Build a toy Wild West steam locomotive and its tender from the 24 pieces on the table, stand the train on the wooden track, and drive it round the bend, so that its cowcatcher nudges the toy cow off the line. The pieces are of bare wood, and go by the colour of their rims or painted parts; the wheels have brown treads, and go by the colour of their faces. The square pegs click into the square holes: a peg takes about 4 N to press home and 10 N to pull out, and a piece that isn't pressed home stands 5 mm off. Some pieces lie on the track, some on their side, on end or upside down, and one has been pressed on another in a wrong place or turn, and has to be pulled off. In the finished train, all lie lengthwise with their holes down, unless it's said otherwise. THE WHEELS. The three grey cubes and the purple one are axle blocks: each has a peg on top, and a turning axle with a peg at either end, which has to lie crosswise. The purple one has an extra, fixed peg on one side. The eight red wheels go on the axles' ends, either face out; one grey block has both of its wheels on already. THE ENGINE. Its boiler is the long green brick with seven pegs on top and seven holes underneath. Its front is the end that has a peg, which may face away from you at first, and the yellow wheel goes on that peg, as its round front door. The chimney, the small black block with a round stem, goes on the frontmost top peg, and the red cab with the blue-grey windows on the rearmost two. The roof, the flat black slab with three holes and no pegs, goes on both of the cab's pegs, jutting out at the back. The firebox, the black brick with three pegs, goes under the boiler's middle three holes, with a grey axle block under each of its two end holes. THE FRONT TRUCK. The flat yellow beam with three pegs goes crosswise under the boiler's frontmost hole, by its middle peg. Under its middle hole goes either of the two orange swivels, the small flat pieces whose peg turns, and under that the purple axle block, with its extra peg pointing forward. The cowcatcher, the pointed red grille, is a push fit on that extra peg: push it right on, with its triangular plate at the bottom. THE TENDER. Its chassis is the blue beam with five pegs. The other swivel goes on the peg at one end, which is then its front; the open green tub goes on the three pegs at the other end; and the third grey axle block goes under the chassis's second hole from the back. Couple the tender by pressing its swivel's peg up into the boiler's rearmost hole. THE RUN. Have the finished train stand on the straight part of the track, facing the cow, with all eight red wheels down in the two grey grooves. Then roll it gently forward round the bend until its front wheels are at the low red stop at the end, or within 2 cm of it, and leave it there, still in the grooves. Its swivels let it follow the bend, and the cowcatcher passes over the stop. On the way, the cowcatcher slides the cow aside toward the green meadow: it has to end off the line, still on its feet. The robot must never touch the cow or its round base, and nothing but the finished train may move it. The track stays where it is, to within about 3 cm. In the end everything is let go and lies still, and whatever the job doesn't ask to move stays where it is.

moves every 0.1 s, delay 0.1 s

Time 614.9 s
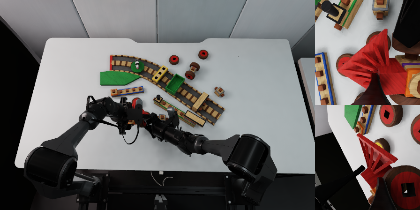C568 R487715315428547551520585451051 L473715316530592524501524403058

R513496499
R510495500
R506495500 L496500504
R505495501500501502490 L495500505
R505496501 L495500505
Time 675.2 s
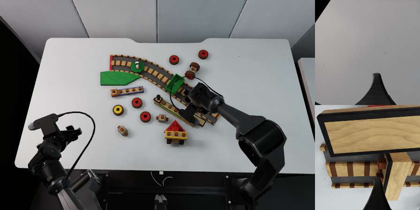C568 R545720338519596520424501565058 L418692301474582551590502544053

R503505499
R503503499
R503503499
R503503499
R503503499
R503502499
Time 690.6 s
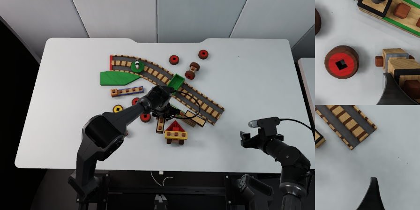C568 R590698299488583555599504515065 L510726325496600500599504487031

hold
L499502499
L500502500499499499490
L501502500
L501503500
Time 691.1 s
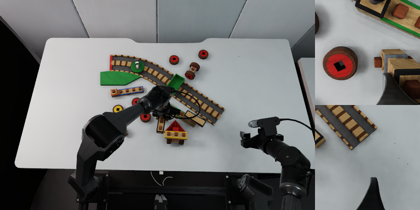C568 R590698299488583555599504515065 L510726325497600499599503487031

L500503501
L500502502
L500502502
L500502501
L500502501
L500502501
L500502501
L500502500
hold
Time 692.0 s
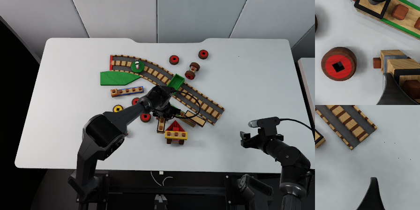C568 R590698299488583555599504515065 L510726325497600499599503487031

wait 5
L499496499
L499491498499501501490
L499487499
L500484499500500500490
L500485499
L499487499
L498487498
L496488498
L496489498
L497490499
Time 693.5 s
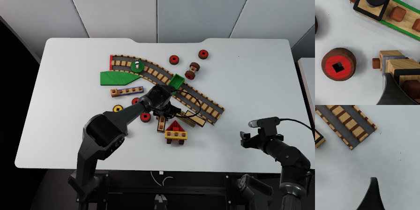C568 R590698299488583555599504515065 L511725325497600499599503487031

L496494497
L496497496
L496497496
L498496498
L498494499
L498494498
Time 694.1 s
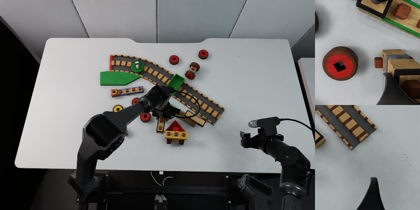C568 R590698299488583555599504515065 L510726325497600498599503487031

L498494498
L498494498
L499493499
L499494499
L499496499
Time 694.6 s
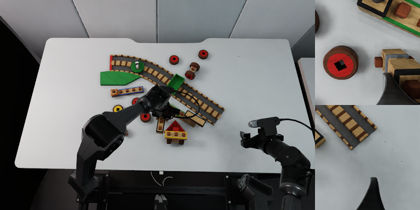C568 R590698299488583555599504515065 L510725325497600499599503487031

L499498499
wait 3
L500500499500500502490
L500500498
hold
L499500500500500502490
